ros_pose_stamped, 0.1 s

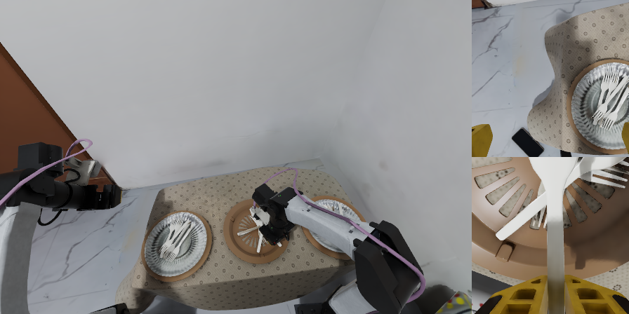R 226 -163 77, -1 0 -100, 55 -84 0, 10. L 279 360 303, 47 2 -88, 2 -100 -1, 94. Camera -47 -26 795, 69 -2 -73, -5 -100 -2
right_pose: {position: {x: 0.2261, y: -0.1635, z: 0.0767}, orientation: {x: -0.958, y: -0.287, z: 0.002, w: 0.001}}
right_gripper: {position: 0.0102}
left_pose: {position: {x: 0.2789, y: 0.3597, z: 0.3027}, orientation: {x: -0.971, y: -0.010, z: -0.240, w: 0.005}}
left_gripper: {position: 0.0941}

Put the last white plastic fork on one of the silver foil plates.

right_pose: {position: {x: 0.2202, y: -0.1664, z: 0.0993}, orientation: {x: -0.959, y: -0.283, z: 0.007, w: -0.002}}
right_gripper: {position: 0.0056}
left_pose: {position: {x: 0.2787, y: 0.3598, z: 0.3028}, orientation: {x: -0.971, y: -0.010, z: -0.240, w: 0.005}}
left_gripper: {position: 0.0944}
